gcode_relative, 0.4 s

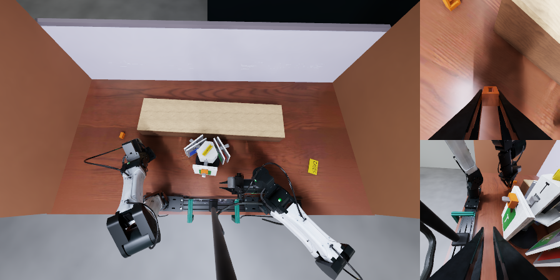R 79 -33 158, 3 93 -37, 100 -1 6, 16. L 242 351 60, 45 16 -88, 55 -82 14, 21. Camera 23 32 896, 34 -1 -94, 1 -100 1

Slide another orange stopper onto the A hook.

T1 G91 G1 X0.0 Y0.0 Z0.0 A0.0 B0.0 C0.0 S16.0
T2 G91 G1 X0.1 Y0.1 Z0.3 A0.2 B0.0 C-0.1 S6.6
